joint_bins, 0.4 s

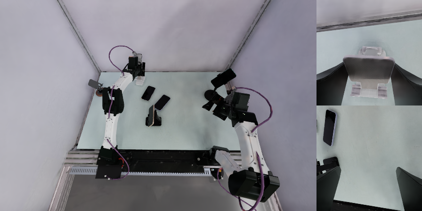R joints -12 54 48 -41 -21 24, 255 -281 185, 70 22 -68, -24 -82 -51, 86. L joints -12 143 124 -15 -4 -1, 653 185 109, 84 -10 -54, -13 -99 -2, 63. Camera -116 13 856, 51 2 -86, 1 -100 -2

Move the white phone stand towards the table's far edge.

128 128 128 128 128 128 255 128 129 128 128 127 127 128
